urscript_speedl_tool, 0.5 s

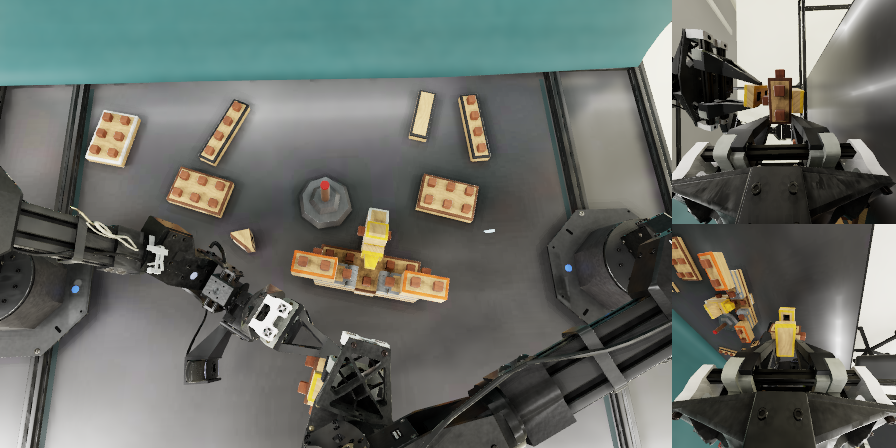R 7 521 -39, -7 97 22, -27 19 -94, 30. L 0 570 7, 86 -3 -51, 3 100 0, 31. Camera 704, 1 96 29, 100 -1 0

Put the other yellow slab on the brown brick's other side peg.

speedl(in_tool([0.001, 0.001, 0.016, 0.00, 0.00, 0.00]), a=5) # right
rq_move(255) # right
speedl(in_tool([0.000, 0.002, 0.001, -0.01, 0.01, 0.01]), a=5) # left
rq_move(255) # left
